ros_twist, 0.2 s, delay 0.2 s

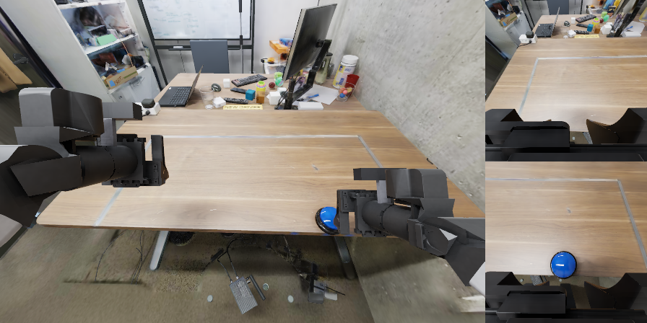R 290 -250 90, 62 -1 -79, 0 -100 1, 74. L 343 257 219, 75 2 -66, 2 -100 -1, 73. Camera 98 28 532, 69 2 -73, 2 -100 -1

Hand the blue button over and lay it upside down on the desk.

right_twist: {linear: {x: -0.002, y: 0.001, z: -0.003}, angular: {x: 0.00, y: 0.00, z: 0.00}}
right_gripper: {position: 0.074}
left_twist: {linear: {x: 0.000, y: 0.000, z: 0.000}, angular: {x: 0.00, y: 0.00, z: 0.00}}
left_gripper: {position: 0.073}
